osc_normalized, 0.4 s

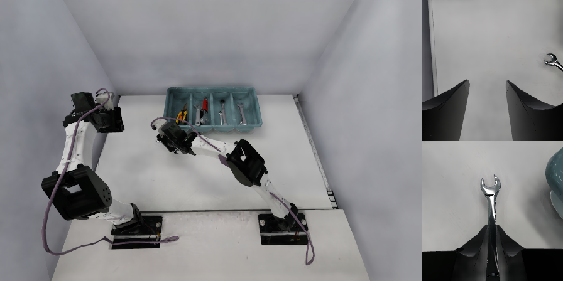R 365 212 60, 47 64 -61, 81 -59 1, 11. L 376 407 188, 65 1 -76, 2 -100 0, 50. Camera -109 9 852, 53 -2 -85, -2 -100 1

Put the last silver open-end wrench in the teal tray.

[-0.091, -0.384, 0.298, 0.007, -0.003, -0.198, 1.00, 0.000, 0.000, 0.000, 0.000, 0.000, 0.000, -0.07]
